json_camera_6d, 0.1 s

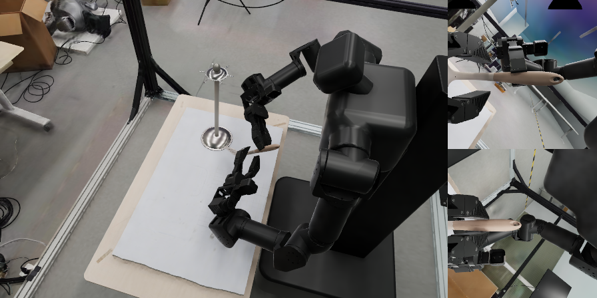R 148 -8 1199, 15 88 -44, -77 -18 -61, 22. L 106 17 1241, 38 -74 55, 66 63 40, 50. Camera 1202, 0 -59 -80
{"right": {"position": [0.148, -0.008, 1.199], "rotation": [0.617, -0.434, -0.656, -0.772, -0.176, -0.610], "gripper": 0.022}, "left": {"position": [0.106, 0.017, 1.241], "rotation": [0.644, -0.211, -0.735, 0.663, 0.633, 0.399], "gripper": 0.050}}

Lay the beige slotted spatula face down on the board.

{"right": {"position": [0.148, -0.008, 1.199], "rotation": [0.617, -0.434, -0.657, -0.772, -0.175, -0.611], "gripper": 0.000}, "left": {"position": [0.108, 0.013, 1.242], "rotation": [0.645, -0.205, -0.736, 0.661, 0.632, 0.404], "gripper": 0.010}}
